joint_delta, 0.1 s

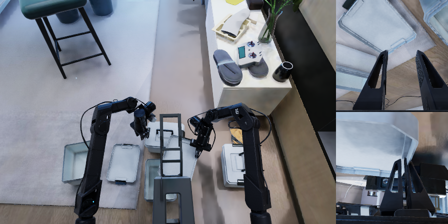R joints 44 87 -86 46 -18 46, 263 -146 230, -49 22 -85, -34 -94 -4, 4. L joints -53 96 -117 67 49 10, 367 162 271, -17 10 -98, -73 -68 6, 30. Camera -119 7 1291, 53 0 -85, -3 -100 -2

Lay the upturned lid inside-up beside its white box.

R423427554550515379496 L500500500500500500501
